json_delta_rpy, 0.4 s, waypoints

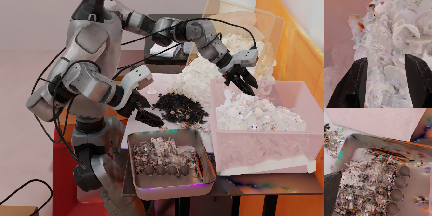R 160 -280 172, 74 33 -58, 37 -93 -6, 82. L 436 -69 132, 72 -16 -68, -43 -87 -24, 32. Camera 189 -1215 698, -1 88 -48, 100 1 0

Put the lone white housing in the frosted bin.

{"right": {"position": {"x": -0.1, "y": 0.2, "z": 0.1}, "rotation": {"roll": 0.0, "pitch": 0.0, "yaw": 0.1}}, "left": {"position": {"x": -28.3, "y": 40.0, "z": 55.4}, "rotation": {"roll": -14.1, "pitch": -1.1, "yaw": -11.5}, "grip": 0.39}}
